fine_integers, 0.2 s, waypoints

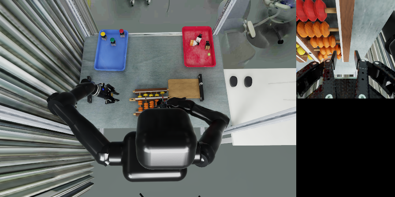R 273 -17 88, -4 56 -83, -100 -6 1, 41. L 361 244 132, -1 -63 -78, 99 8 -8, 46. Camera 8 14 1247, 30 2 -96, 1 -100 -2
27303,-1651,8776,-19445,18406,6024,4054,36098,24438,13180,17404,19470,-7029,4570

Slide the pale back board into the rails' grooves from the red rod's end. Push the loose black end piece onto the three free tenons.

27286,-1833,9697,-19503,18453,5947,4578,36195,24411,13284,17448,19475,-6977,4580
